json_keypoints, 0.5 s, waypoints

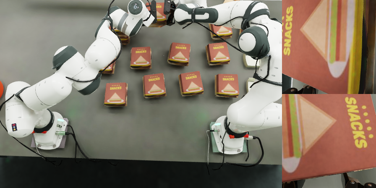R 672 -156 163, 22 40 -89, 98 -7 21, 64. L 674 -8 176, 54 -11 -83, -84 -10 -53, 24. Camera -222 -20 1242, 33 1 -94, 3 -100 0
{"right": {"points": [645.5, -204.2, 269.5, 630.7, -152.8, 154.2, 712.4, -158.7, 171.5]}, "left": {"points": [609.2, 4.4, 275.7, 655.9, -10.5, 164.0, 692.5, -5.9, 187.2]}}

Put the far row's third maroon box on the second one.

{"right": {"points": [631.7, -122.6, 347.6, 619.7, -69.6, 232.7, 701.0, -80.6, 249.7]}, "left": {"points": [602.8, 73.9, 357.3, 647.2, 56.7, 245.0, 684.2, 59.3, 267.7]}}
